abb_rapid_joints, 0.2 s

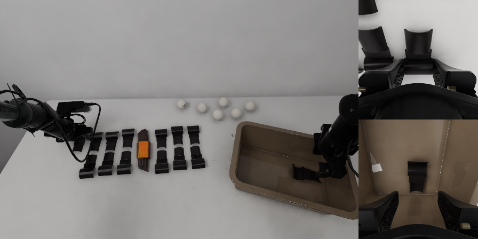R joints -4 98 -53 -9 47 106, 289 -347 88, 3 -12 -99, 97 -25 6, 63. L joints 17 125 -69 -22 18 30, 443 393 15, 39 2 -92, -7 100 0, 42. Camera 17 31 586, 66 1 -75, 0 -100 -2
T_ROB_R: MoveAbsJ [-4.2,97.6,-52.6,-8.7,47.3,106.0], vmax, fine, tool0;
T_ROB_R: g_MoveTo 63.2;
T_ROB_L: MoveAbsJ [16.8,124.6,-68.9,-21.5,18.3,29.6], vmax, fine, tool0;
T_ROB_L: g_MoveTo 41.9;

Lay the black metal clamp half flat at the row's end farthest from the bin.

T_ROB_R: MoveAbsJ [-5.9,104.9,-48.0,-10.2,35.6,109.2], vmax, fine, tool0;
T_ROB_R: g_MoveTo 62.0;
T_ROB_L: MoveAbsJ [16.8,124.7,-68.6,-21.1,18.7,29.5], vmax, fine, tool0;
T_ROB_L: g_MoveTo 38.4;
